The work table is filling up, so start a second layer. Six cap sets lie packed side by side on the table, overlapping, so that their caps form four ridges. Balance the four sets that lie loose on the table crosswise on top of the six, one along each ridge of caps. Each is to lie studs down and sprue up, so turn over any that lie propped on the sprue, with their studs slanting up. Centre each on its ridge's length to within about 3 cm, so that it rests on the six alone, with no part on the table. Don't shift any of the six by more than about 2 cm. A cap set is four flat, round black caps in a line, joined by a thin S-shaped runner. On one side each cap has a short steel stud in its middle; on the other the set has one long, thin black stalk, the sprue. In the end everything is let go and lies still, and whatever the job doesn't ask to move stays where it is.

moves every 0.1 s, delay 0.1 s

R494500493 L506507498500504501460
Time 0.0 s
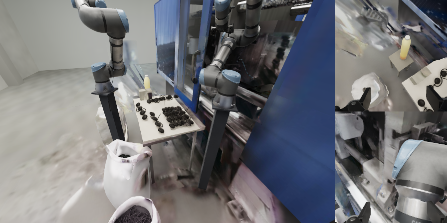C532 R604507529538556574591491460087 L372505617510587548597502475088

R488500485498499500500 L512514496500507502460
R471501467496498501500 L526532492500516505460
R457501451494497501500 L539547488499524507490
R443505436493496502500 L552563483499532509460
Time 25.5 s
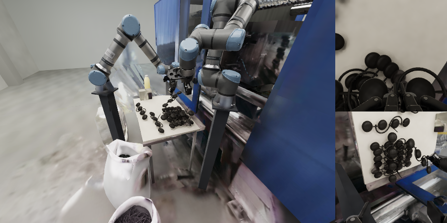C532 R531573442507579562475442577087 L513637553489597519559491580006

R500485486503491497500 L514487446500560513494
R500492493502496499500 L510490458500545510494
R499496496 L507492469500533507494
R499498498 L504495481500520504494
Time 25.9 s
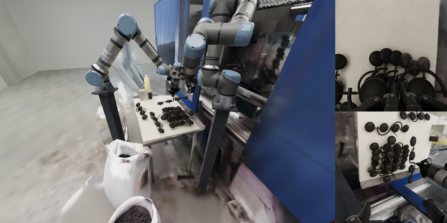C532 R531569438503576565466440572087 L516634540489596524591500542006

R499498499 L503497489500511502494
L502498495500506501494
L502499497
hold
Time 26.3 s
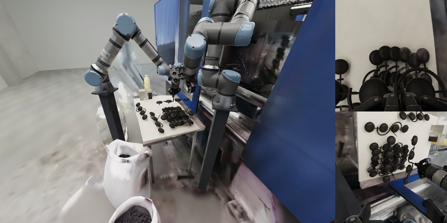C532 R531568438503576565465439572087 L516633536490596525595502530006

hold
hold
hold
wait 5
L499506501
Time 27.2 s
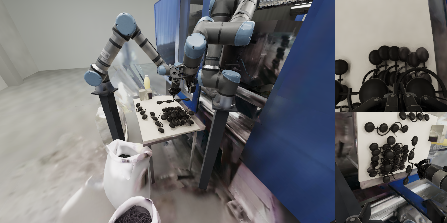C532 R531568437502576565465439572087 L517633536490596526596502529006

L500512501
L500526502501500500494
L501538503
L501548503
L502554503
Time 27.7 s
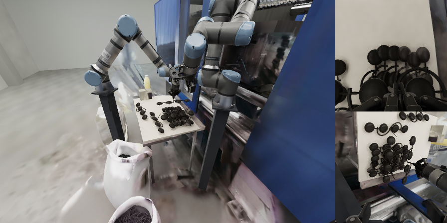C532 R531568437502576565465439572087 L517638536490596526596502529006

L501554503
L501552502501500500494
L500545502
L500538501
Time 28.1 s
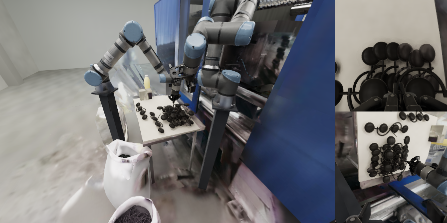C532 R531568437502576565466439572087 L517650537490596527596502529006

L500528501
L500520500
L500512500
L500507500
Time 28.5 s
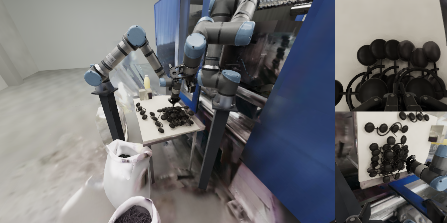C532 R531568437502576565466439572087 L517658537490596527596502529006

L500505500500500500516
L500504500500499500516
L500503500500499500516
L500501500500500500516
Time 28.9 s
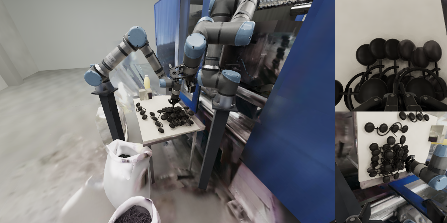C532 R531568437502576565465439572087 L518659537490596527596502529009

L500501500500500500510
hold
hold
hold
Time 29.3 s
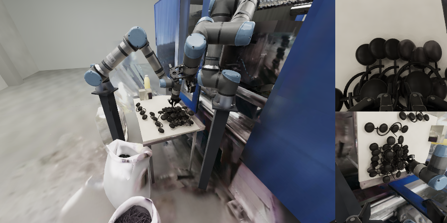C532 R531568437502576565465439572087 L518659537490596527596502529022

hold
L500495499
L500490497
L501475495
L502460493
L498451489499505500500
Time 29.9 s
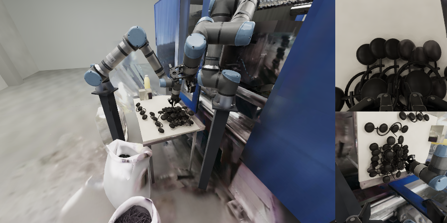C532 R531568437502576565465439572087 L518657537490596527596502529022

L494446486497509501500
L483459476493523504500
L473474467490535506500
L461492457487549507500
